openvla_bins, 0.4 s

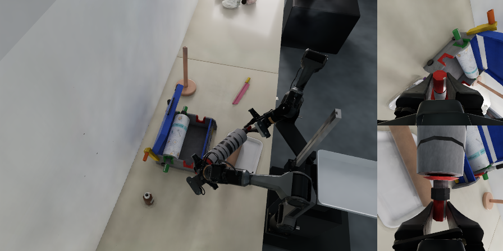R 298 14 1298, -63 36 68, -56 -82 -8, 23. L 45 195 1105, -26 12 96, -56 -83 -5, 23. Camera 1234, 0 -54 -84

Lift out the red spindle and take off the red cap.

132 134 126 127 129 132 0 127 127 127 127 130 133 0
